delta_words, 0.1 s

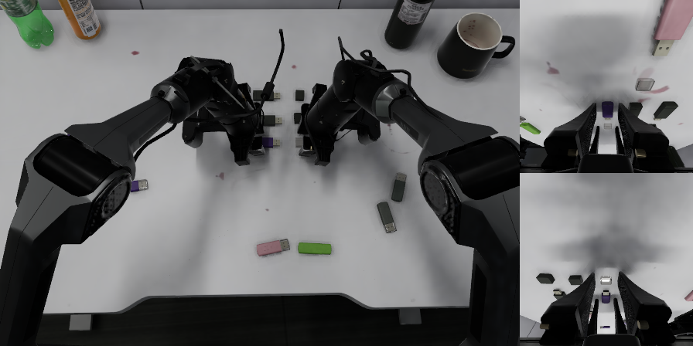R 100 837 394, -27 96 0, -1 0 -100, 36. L 11 836 394, 35 94 0, 0 0 100, 35. Camera 852, 2 93 37, 100 -2 0

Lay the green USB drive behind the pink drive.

R right 2 up 22 away 2 tipaway 0 open 6 L left 3 up 23 near 2 open 1
